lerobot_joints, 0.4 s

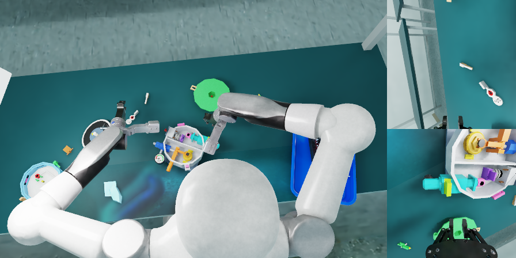R joints 113 25 -126 -95 11 -3 47, 451 -46 160, 20 20 -96, 37 89 26, 18. L joints -67 66 90 -101 7 36 -15, 565 313 151, 82 0 -57, -57 11 -81, 23. Camera 8 51 1260, 36 -2 -93, -9 -100 -1
{"right_j1.pos": 113.2, "right_j2.pos": 24.7, "right_j3.pos": -126.3, "right_j4.pos": -95.1, "right_j5.pos": 11.2, "right_j6.pos": -3.1, "right_j7.pos": 46.9, "right_grip.pos": 25, "left_j1.pos": -67.1, "left_j2.pos": 65.9, "left_j3.pos": 90.3, "left_j4.pos": -101.3, "left_j5.pos": 7.0, "left_j6.pos": 35.8, "left_j7.pos": -15.3, "left_grip.pos": 33}

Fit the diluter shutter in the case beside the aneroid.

{"right_j1.pos": 113.2, "right_j2.pos": 24.7, "right_j3.pos": -126.3, "right_j4.pos": -95.1, "right_j5.pos": 11.2, "right_j6.pos": -3.1, "right_j7.pos": 46.9, "right_grip.pos": 26, "left_j1.pos": -66.3, "left_j2.pos": 62.7, "left_j3.pos": 84.5, "left_j4.pos": -97.5, "left_j5.pos": -7.4, "left_j6.pos": 39.9, "left_j7.pos": -18.7, "left_grip.pos": 32}
